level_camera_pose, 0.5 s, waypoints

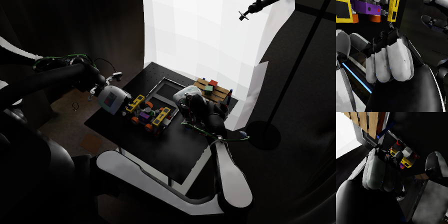R 69 766 605, -33 94 -9, 27 0 -96, 50, tips 35 108 72, 37 34 78, 23 74 6, 39 72 -7, 54 70 -19. L -184 806 687, 0 100 -1, 78 -1 -63, 0, tips 36 -86 69, 35 -60 71, 19 -74 13, 34 -73 -1, 49 -73 -14. Camera 899, 0 77 64, 100 0 0
R517692401467594491527500404050t500500500i500500500m500500500r500500500l500500500 L454701422500600499578499437000t500500500i500500500m500500500r500500500l500500500

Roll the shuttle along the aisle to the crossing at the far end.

R517692401467594491527500404056t500499500i500501500 L468704415500600499567499426000
